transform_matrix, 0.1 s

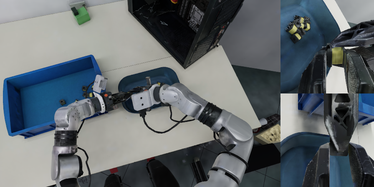R 362 -43 131, 41 71 -58, 83 -2 56, 14. L 364 -30 129, 18 -94 -29, -54 -34 77, 16. Camera 118 -9 761, 35 -9 -93, -25 -97 0
right matrix: -0.384 0.829 0.407 0.362 0.709 -0.018 0.705 -0.043 0.592 0.559 -0.581 0.131; gripper: 0.014
left matrix: 0.825 -0.537 0.177 0.364 -0.020 -0.340 -0.940 -0.030 0.565 0.772 -0.291 0.129; gripper: 0.016

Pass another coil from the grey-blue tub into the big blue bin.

right gripper: 0.000
left matrix: 0.824 -0.539 0.174 0.363 -0.023 -0.339 -0.940 -0.029 0.566 0.771 -0.292 0.129; gripper: 0.000
